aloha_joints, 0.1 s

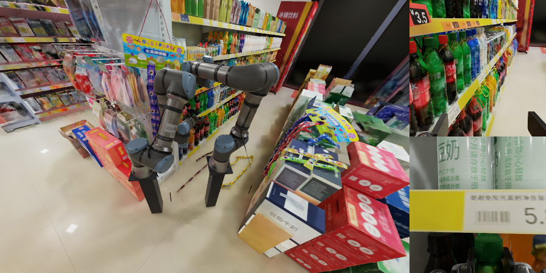R joints -57 -86 -100 -170 253 -178, 556 41 1068, 65 76 7, 76 -65 -1, 33. L joints -124 -125 -143 75 99 -2, 397 -126 763, 89 -41 -21, -42 -91 1, 88. Camera -576 3 1346, 75 -17 -63, -14 -99 9
[-2.160, -2.179, -2.494, 1.316, 1.726, -0.043, 1.00, -1.002, -1.506, -1.737, -2.970, 4.413, -3.115, 0.38]

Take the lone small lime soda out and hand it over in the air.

[-2.160, -2.179, -2.494, 1.316, 1.726, -0.043, 1.00, -1.004, -1.496, -1.753, -2.942, 4.411, -3.113, 0.00]
